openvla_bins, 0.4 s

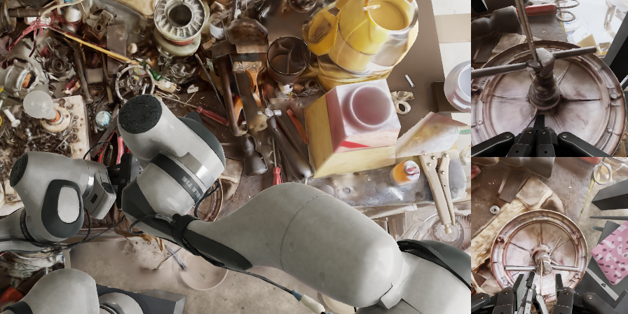R -128 51 1066, 5 33 94, 40 86 -32, 40. L -180 88 1191, 67 18 72, -5 98 -21, 0. Camera 1212, 0 -21 -98

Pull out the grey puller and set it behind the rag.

129 132 138 129 128 127 114 127 128 127 128 128 128 0
